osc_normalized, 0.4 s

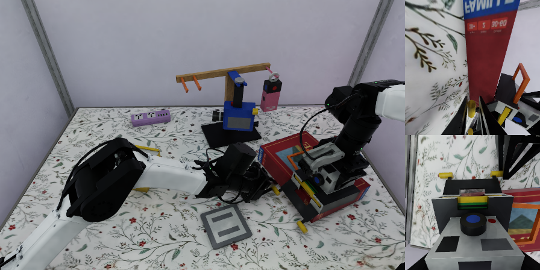R 276 -314 125, -3 14 -99, 93 37 3, 70. L 313 -188 41, 30 -81 -50, 20 -46 86, 20. Camera -166 0 647, 76 2 -65, 1 -100 -1

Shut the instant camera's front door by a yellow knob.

[0.003, 0.002, 0.001, 0.000, 0.000, 0.000, -0.20, 0.002, -0.003, 0.006, 0.088, 0.048, 0.003, 0.57]
